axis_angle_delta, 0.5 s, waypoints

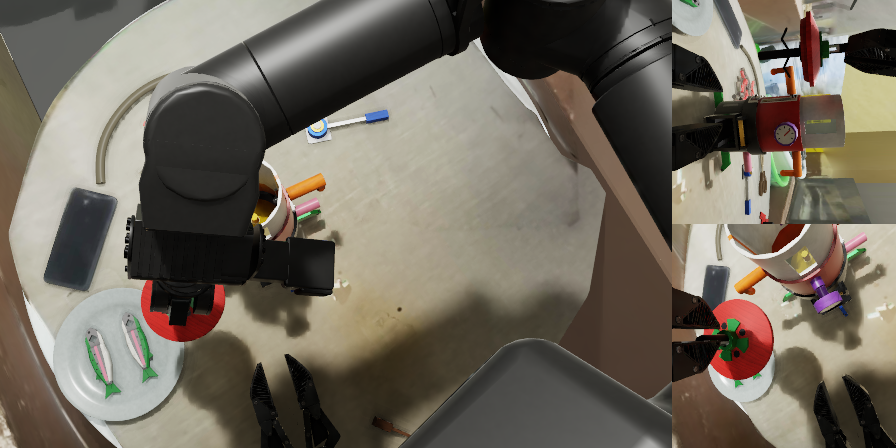R 359 100 252, 17 22 -96, -77 64 1, 12. L 241 70 98, 94 -32 -7, -33 -94 -7, 32. Camera 182 20 1005, 17 -13 -98, -61 -79 0

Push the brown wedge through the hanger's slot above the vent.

right position: 7.0 -0.1 5.1; rotation: 0.00 0.01 -1.00 31.8; gripper: 0.0
left position: -1.9 -2.9 -0.5; rotation: 0.38 0.18 -0.91 33.2; gripper: 3.3
